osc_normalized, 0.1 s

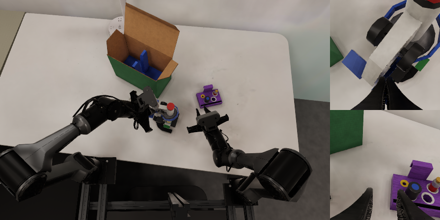R 276 -115 90, 86 32 -39, 40 -91 12, 25. L 234 83 127, 29 -47 -83, -87 -50 -1, 0. Camera -23 2 878, 34 4 -94, 12 -99 0

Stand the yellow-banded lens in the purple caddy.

[-0.035, 0.009, 0.000, -0.011, 0.003, 0.008, 0.50, 0.000, 0.000, 0.000, 0.000, 0.000, 0.000, 1.00]
